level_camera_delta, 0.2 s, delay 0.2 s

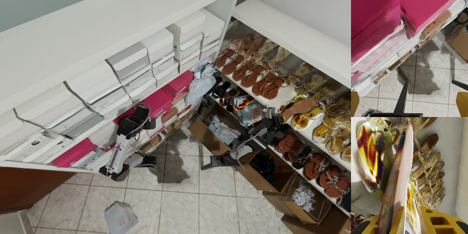R 745 890 388, 95 -15 28, -2 -91 -41, 13. L -193 795 319, -2 88 48, 100 2 1, 94. Camera 1276, 0 91 41, 100 0 0

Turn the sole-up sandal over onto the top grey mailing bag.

R495483497506498502487 L500500500
